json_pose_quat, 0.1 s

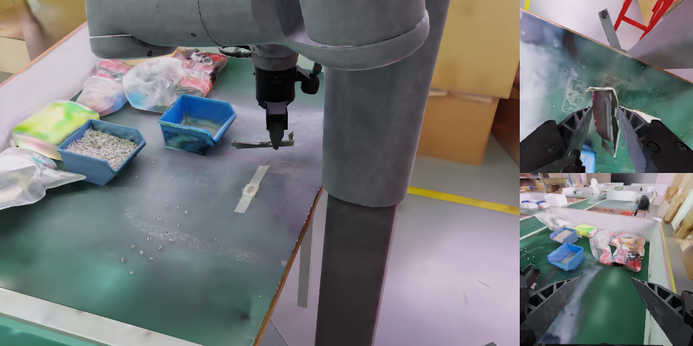R 243 -401 171, 75 31 -59, 38 -93 -2, 82. L 183 -134 56, 0 0 -100, -35 93 0, 36. Camera -86 739 678, 25 -75 -61, -95 -32 0
{"right": {"position": [0.243, -0.401, 0.171], "rotation": [0.095, -0.875, -0.167, -0.444], "gripper": 0.082}, "left": {"position": [0.183, -0.134, 0.056], "rotation": [0.001, 0.180, -0.984, 0.000], "gripper": 0.036}}

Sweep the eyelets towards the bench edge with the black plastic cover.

{"left": {"position": [0.185, -0.126, 0.058], "rotation": [-0.002, 0.181, -0.983, 0.000], "gripper": 0.034}}
